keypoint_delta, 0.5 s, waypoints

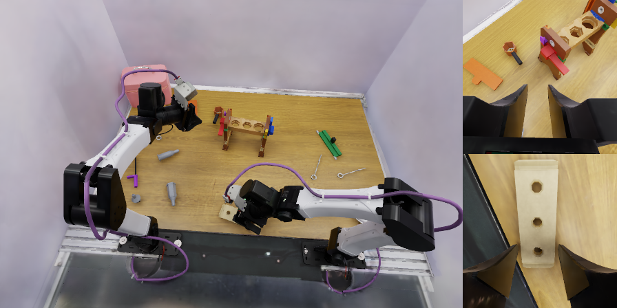R 77 812 262, -47 87 17, 35 0 94, 61. L -112 642 567, 71 38 59, 64 0 -77, 30. Camera 843, 1 84 54, 100 -2 0

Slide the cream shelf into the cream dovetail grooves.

R494514504495497494498499502 L500499499497500505502500498
